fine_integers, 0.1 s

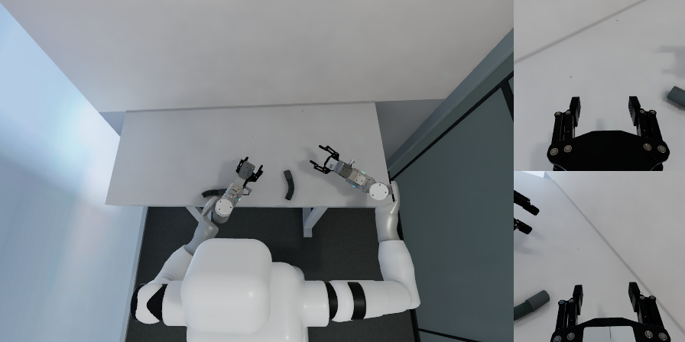R 499 -258 184, 65 73 -19, 71 -50 48, 58. L 495 -13 117, 85 -42 -33, -49 -86 -15, 59. Camera 15 -36 1194, 39 1 -92, -1 -100 -1
49854,-25801,18432,-17701,-14358,-18466,5756,49536,-1342,11698,23068,-7416,17070,5914

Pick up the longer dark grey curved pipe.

49210,-26398,18371,-17144,-15885,-17731,5756,47625,-3967,11148,23725,-7460,16064,5813
